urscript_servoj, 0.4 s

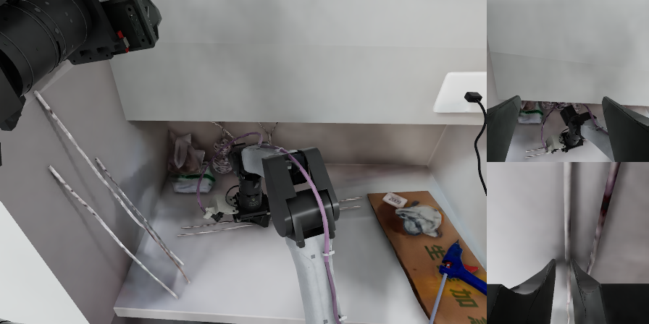R joints 19 129 97 -59 0 -83, 406 -69 13, -1 -1 -100, 97 23 -1, 15. L joints -13 72 134 -59 -6 -12, 238 131 602, 99 -12 6, -13 -97 21, 87. Camera -163 -23 720, 76 1 -65, 1 -100 0
servoj([0.3373, 2.2448, 1.6946, -1.0339, 0.0083, -1.4568]) # right
rq_move(210) # right
servoj([-0.2355, 1.2507, 2.3422, -1.0293, -0.1110, -0.2012]) # left
rq_move(0) # left

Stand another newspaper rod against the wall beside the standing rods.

servoj([0.3369, 2.2519, 1.6902, -1.0232, 0.0044, -1.4677]) # right
rq_move(247) # right
